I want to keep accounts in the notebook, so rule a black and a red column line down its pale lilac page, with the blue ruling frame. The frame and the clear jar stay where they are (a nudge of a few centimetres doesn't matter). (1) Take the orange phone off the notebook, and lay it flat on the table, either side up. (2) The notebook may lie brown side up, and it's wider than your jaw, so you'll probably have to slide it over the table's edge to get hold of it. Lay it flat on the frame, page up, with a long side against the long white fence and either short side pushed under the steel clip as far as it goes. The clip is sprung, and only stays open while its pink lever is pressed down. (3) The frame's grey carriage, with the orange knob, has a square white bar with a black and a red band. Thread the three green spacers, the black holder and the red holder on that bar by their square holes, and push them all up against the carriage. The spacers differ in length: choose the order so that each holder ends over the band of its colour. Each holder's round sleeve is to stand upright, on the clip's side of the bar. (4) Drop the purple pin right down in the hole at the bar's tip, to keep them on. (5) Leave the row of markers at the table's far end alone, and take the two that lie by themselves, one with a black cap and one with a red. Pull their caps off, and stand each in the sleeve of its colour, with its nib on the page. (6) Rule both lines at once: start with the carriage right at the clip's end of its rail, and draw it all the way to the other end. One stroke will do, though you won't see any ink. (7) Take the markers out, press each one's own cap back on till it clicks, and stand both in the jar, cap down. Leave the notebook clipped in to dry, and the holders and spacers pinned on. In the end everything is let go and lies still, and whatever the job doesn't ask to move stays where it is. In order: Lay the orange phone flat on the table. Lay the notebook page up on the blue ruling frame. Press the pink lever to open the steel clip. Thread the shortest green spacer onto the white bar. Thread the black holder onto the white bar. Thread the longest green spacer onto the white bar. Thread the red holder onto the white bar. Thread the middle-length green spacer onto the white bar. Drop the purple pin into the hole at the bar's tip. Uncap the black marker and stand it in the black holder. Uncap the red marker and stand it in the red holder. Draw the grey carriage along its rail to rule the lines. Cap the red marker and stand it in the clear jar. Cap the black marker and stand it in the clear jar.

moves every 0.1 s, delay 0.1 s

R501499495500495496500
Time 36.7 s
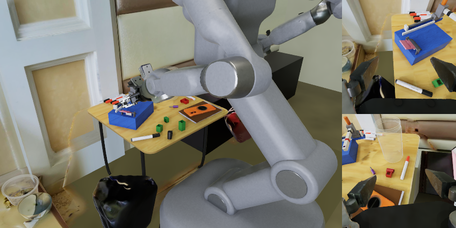C528 R547626605429559539547497588089e663531536 L455629514455560567582497557088e537553394

R503497490500489492500
R500501487501486490500
R498509486501485489500
R495516483500484490500
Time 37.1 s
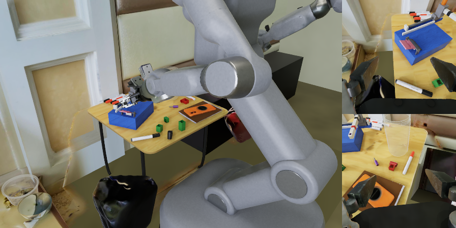C528 R548628600432568528530492595089e664526545 L455629514455560567582497557088e537553394

R493519482500484491500
R494525482499484491500
R493528481499484491500
R493530483500484492500
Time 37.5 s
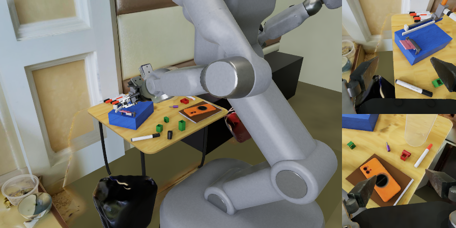C528 R546636593436576514509490599089e661526557 L455629514455560567582497557088e537553394

R492531482499483493500
R493531485499483493500
R493527490499485494500
R494518494499491496500
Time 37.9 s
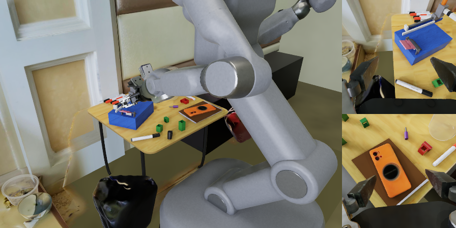C528 R543648586443582498484492598089e655531568 L455629514455560567582497557088e537553394

R495515497500492497500
R496515495499491497500
R497514497499492497500
R497511498499493498500
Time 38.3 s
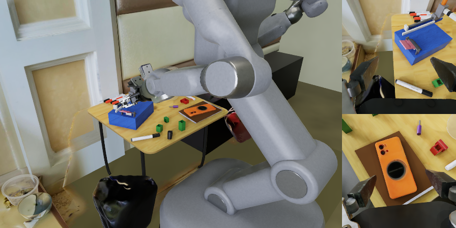C528 R542654583448585489471495596089e651536572 L455629514455560567582497557088e537553394

R498506499500496499500
R498505501500496499500
R499507499499495499500
R498508500499494499500
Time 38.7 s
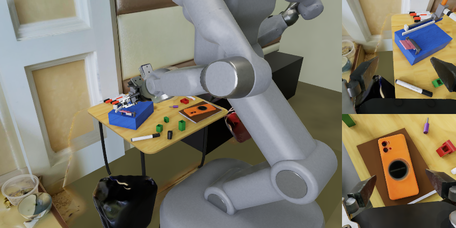C528 R541657582451586484463496593089e647540574 L455629514455560567582497557088e537553394

R499508500499493498500
R498507501499493498500
R498504502500496499500
R499502501
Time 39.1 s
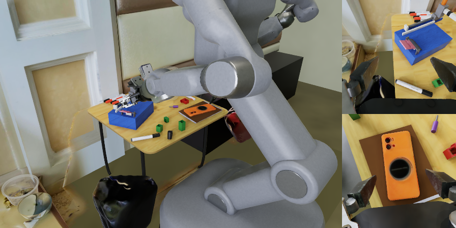C528 R541660582455587479455498589089e645542576 L455629514455560567582497557088e537553394

hold
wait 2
R495509498
R491516495
R490517494
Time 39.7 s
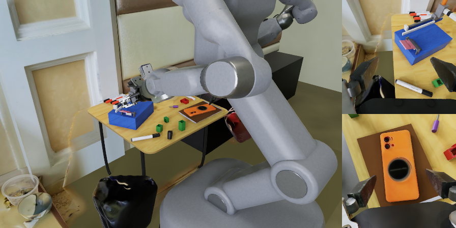C528 R540663581455587479454498589089e643545575 L455629514455560567582497557088e537553394

R493511497
R495509498
R496509498
R496508498
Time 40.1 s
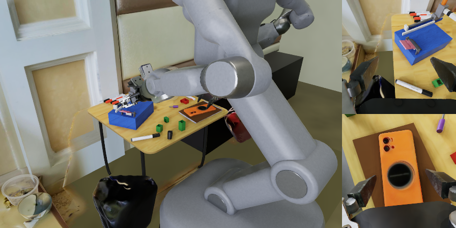C528 R537666580455587479454498589089e641549574 L455629514455560567582497557088e537553394

R496507499
R496507499
R497507499
R497506499
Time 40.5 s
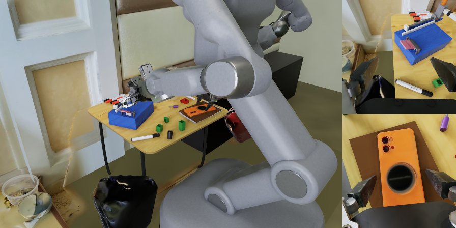C528 R536670579455587479455498589089e639552573 L455629514455560567582497557088e537553394

R498504500500500500460
R499501500500500500460
R500500501500500500460
R500500501500500500460
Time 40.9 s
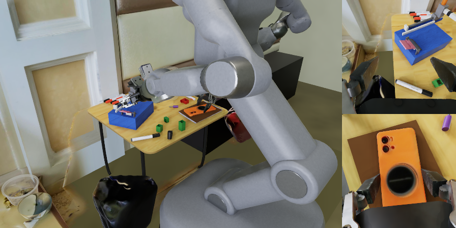C528 R535671579455587478455498589074e638553572 L455629514455560567582497557088e537553394

R499500501500500500460
R499500501500500500460
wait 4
R500485500
R500470500
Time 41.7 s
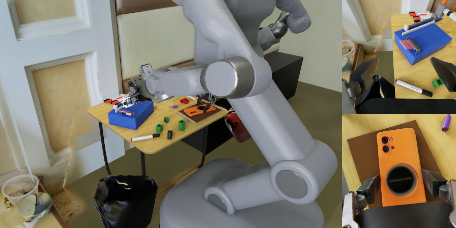C528 R535670579455587478455499589074e639553572 L455629514455560567582497557088e537553394

R499470495500506499490
R498479491500513497490
R497488482500517496490
R493490482500518497490
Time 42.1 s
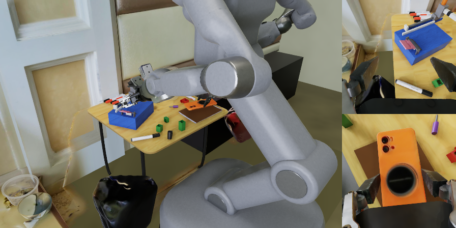C528 R535662578456589486467499595074e643549570 L455629514455560567582497557088e537553394

R489492480499518498490
R486494482500519498490
R480495484500519499490
R476496484500519500490e485501526
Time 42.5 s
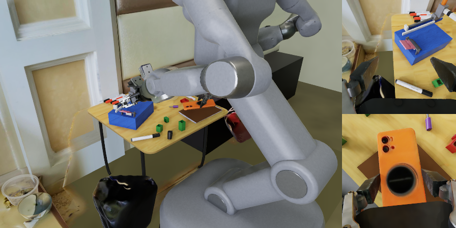C528 R530660572458591500499500600074e642555562 L455629514455560567582497557088e537553394

R473499489501518499490
R472501493502516498490e470510535
R465501494502516500490e468524509
R461502498501517502490
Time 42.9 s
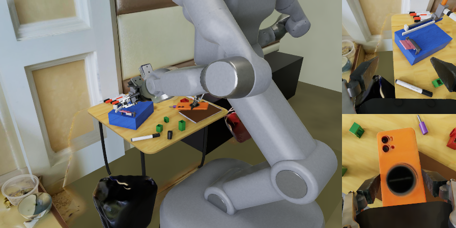C528 R521661570462592511524498597074e635559568 L455629514455560567582497557088e537553394

R460504500501518502490
R462506504501519502490
R473504502500512502490e474517496
R475505505500512502490e473513504
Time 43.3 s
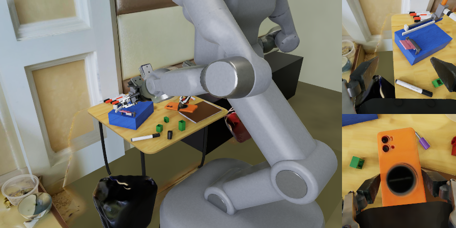C528 R505663570464591522549498587074e621573559 L455629514455560567582497557088e537553394

R473507512503514501490
R475505504501510502490
R480507502500510503490e478509499
R484508509502513502490e478508502
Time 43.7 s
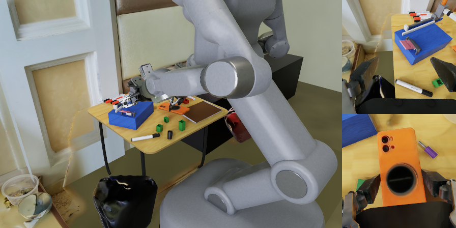C528 R497665573466590529561497579074e612578557 L455629514455560567582497557088e537553394

R482507507502511502490
R487504501501506502490
R493506502501507502490
R495507504501509502490e489504496
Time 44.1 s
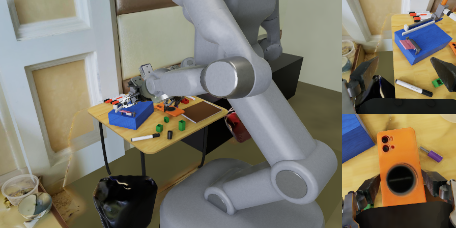C528 R492668575468588536571497570074e605581556 L455629514455560567582497557088e537553394

R495507501501508502490e489504497
R495506502501507502490
R496504501501505501490
R498505501
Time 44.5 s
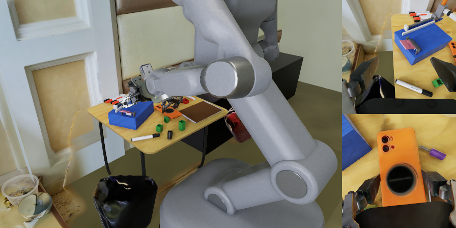C528 R490671576471587540579498561074e601583554 L455629514455560567582497557088e537553394

R499506501
R499506501
R499502501
hold
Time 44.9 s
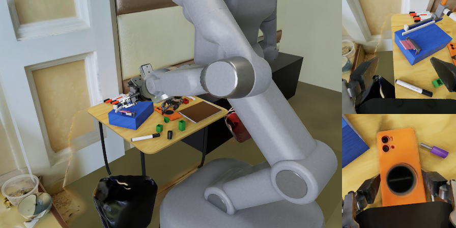C528 R490673576471587541579498561074e600583553 L455629514455560567582497557088e537553394

hold
hold
R500499500500500501514 L498492503496506500500
R500499500500500501513 L497484506491511500500
R505487494500500500512 L491481511491513501493
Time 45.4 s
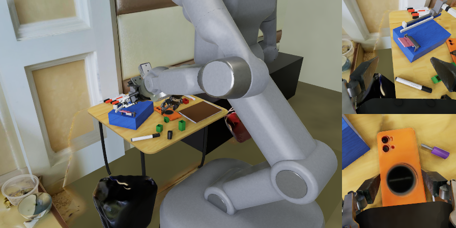C528 R490673576470586541580498561078e601583553 L455629514460564566585499553088e533553393

R510475487 L492487514492514501493
R508477487 L492494510494510501495
R514480498495499497500 L492497512495510500481e456508499
R523479509491499492500 L493501514493512499482e446508501
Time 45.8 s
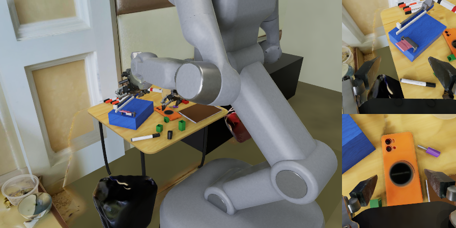C528 R494665572473588538579498561086e605582554 L453626518473572564593504536078e516557392

R518478516493500494500 L491500511494511501487
R517483520494499496500e508488530 L493502512495510500479
R524490522493498494500e510483539 L494506511494511499482
R528490533494498492500 L491505513495511500487
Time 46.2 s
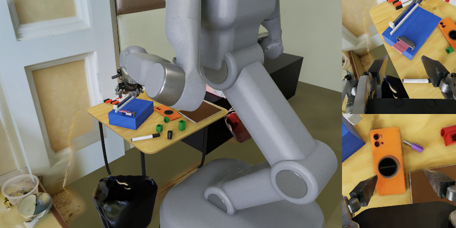C528 R503659578481595526578498563086e608578561 L450627523483577561598506520051e496558393

R516492521496499496500 L494504507497507500500
R516496523496499496500e505483530 L494506506496508500482e452486505
R523501520492498494500e505477538 L496509510495510499482e445484510
R529500535494498492500 L488509511495511501487
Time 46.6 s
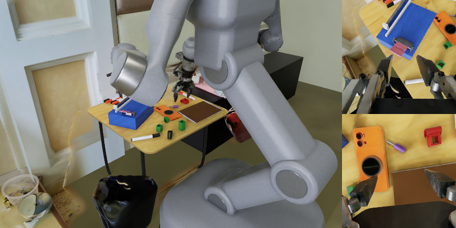C528 R509658584486598517577500564086e611573571 L449628526490580559599506508038e479555394

R519500523496499495500 L494506508497507500500
R514506518494499494500e495483527 L493508507496509500482e468491514
R514512512490498492500e486473542 L495510509495512498482e463490518
R516511523493498492500 L490509509496511499487
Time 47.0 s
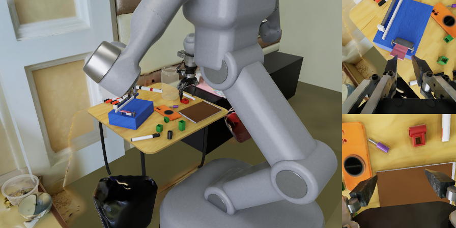C528 R517660591496600503575501566086e610565584 L447632529501584554600504491016e463551401

R511506517498499495500 L493506505498506500500
R506503508 L495508504498507500500
R502502499e495486516 L497509505497510499500
Re494482519 L492509506497510499500e477492516
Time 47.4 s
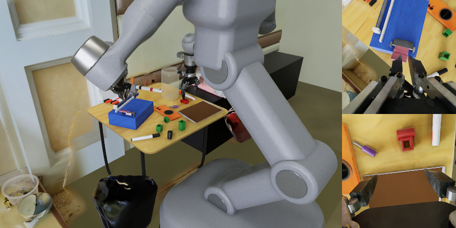C528 R519662595500600501575500567086e607559592 L446634531508586551598503481013e455550406

R504499505 L493507505498507500500e481492513
R502500502 L495507501498507500500
Re496489511 L499507501498509499500
Re495486513 L496507501498509499500
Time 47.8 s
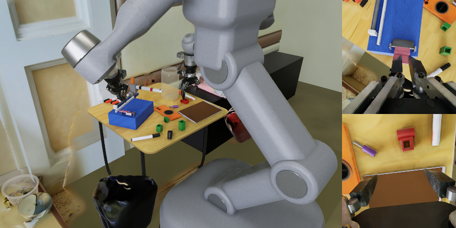C528 R519662594500600501575500567086e605554597 L444638533516587546594500467013e448548412

R503500503 L496507503498508499500
R503500501 L497506502499505499500
R502501500e498493506 L498503501
Re498493506 L499501499e496496501
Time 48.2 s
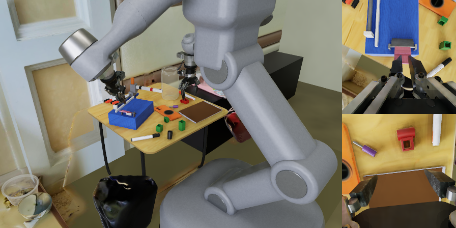C528 R519662595500600501574499567086e604551600 L443640533521588544592499460013e446548415

R502500501 Le496496501
R502500500
R502500500
hold
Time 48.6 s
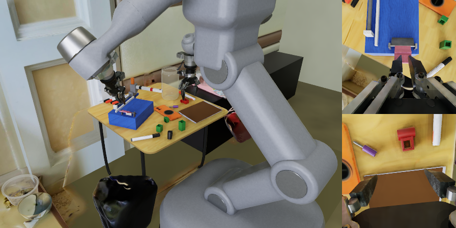C528 R519662595500600501574499567086e603551601 L443639533521588544591499460013e445548415

R502501500
R502501499
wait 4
R501515500
R501530500
R504530498
R504521498e489500503
R501516500e488496506
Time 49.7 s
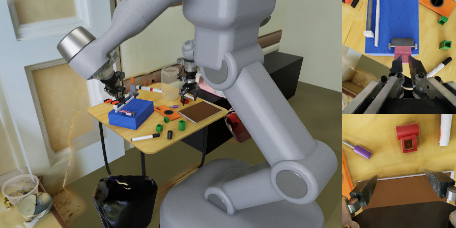C528 R520671595500600501575500567086e601552600 L443639533521588544591499460013e445547415

R504510498500498500500
R508506491
R511502484500495499500
R511501479500491499500e501493505
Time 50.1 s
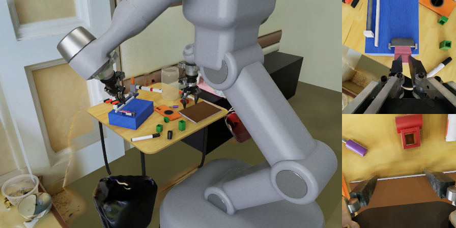C528 R521674593500600501573499568086e600551601 L443639533521588544591499460013e445547415

R512500477499490500500e500491507
R512500480500490500500
R513500481500491499500
R512500479499491500500
